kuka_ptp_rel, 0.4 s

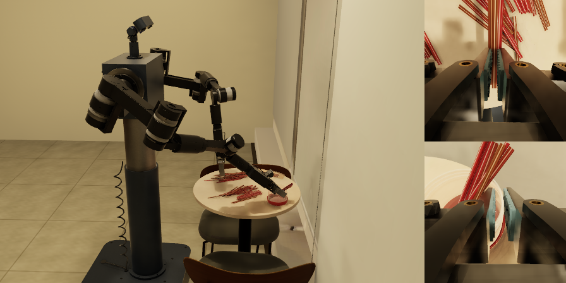R joints -27 62 -75 26 33 57, 646 -120 60, 71 29 -64, 38 -93 0, 8. L joints 9 92 -67 103 -79 105, 379 -14 100, 12 -11 -99, 8 -99 12, 5. Camera 521 -1775 891, -10 93 -34, 99 11 0

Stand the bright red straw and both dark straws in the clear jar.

R: GRIP(3.3)
L: PTP_REL {A1 -1.36, A2 -1.92, A3 1.51, A4 1.21, A5 6.50, A6 -28.14}
L: GRIP(0.8)
